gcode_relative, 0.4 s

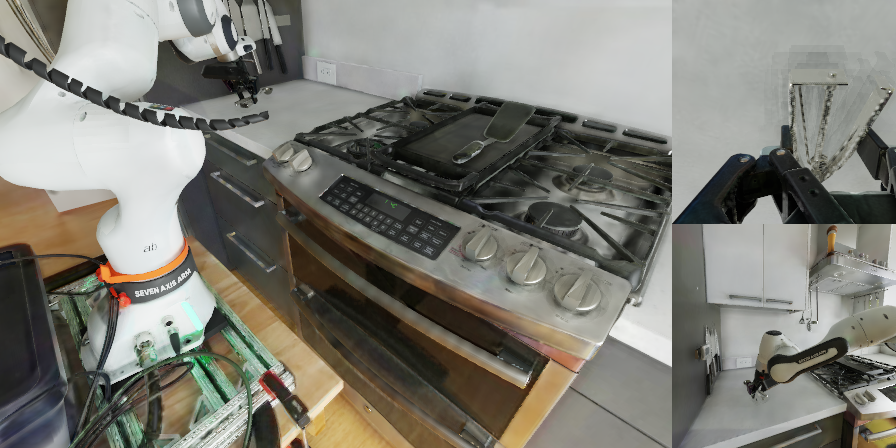R 567 629 35, 32 16 -93, -45 89 0, 51. Camera -56 -513 371, 55 60 -59, 73 -69 -2

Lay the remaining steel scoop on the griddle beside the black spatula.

G91 G1 X-1.8 Y-76.6 Z40.6 A-0.3 B0.1 C-2.8 S11.1
